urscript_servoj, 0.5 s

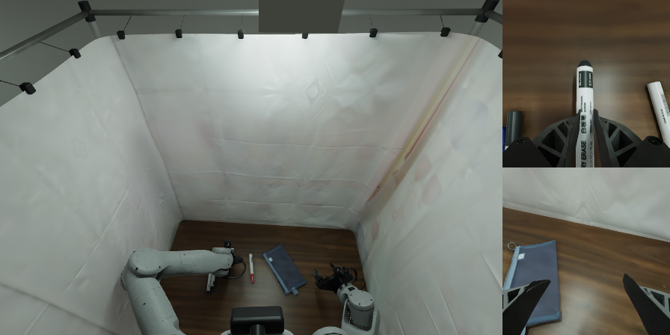R joints -119 -80 126 -133 -3 48 52, 353 -302 164, 78 23 -59, 26 -96 -3, 82. L joints -3 -53 40 -104 -136 3 43, 455 120 50, 42 -7 -90, -10 -99 3, 16. Camera -64 -1 1250, 69 1 -72, -1 -100 -2
servoj([-2.0841, -1.3947, 2.1958, -2.3201, -0.0536, 0.8304, 0.9113]) # right
rq_move(0) # right
servoj([-0.0527, -0.9198, 0.7037, -1.8094, -2.3782, 0.0569, 0.7434]) # left
rq_move(206) # left

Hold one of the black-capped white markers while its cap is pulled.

servoj([0.0530, -1.0319, 0.5506, -1.7699, -2.5651, -0.2503, 0.8850]) # left
rq_move(255) # left
